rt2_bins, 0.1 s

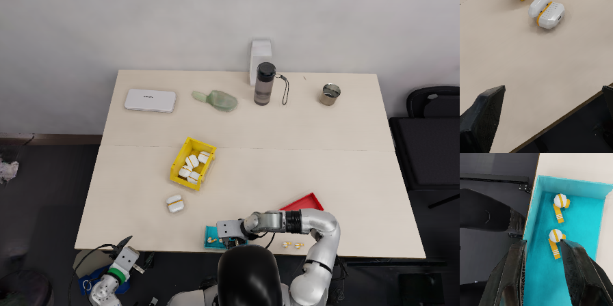R 177 45 53, -17 62 -76, 98 9 -15, 28. L 175 315 73, 75 -40 -53, -58 -78 -22, 82. Camera 49 33 998, 43 -2 -90, -6 -100 -1

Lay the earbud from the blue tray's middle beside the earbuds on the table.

0 128 127 128 127 127 128 170 128 128 128 128 128 128 0
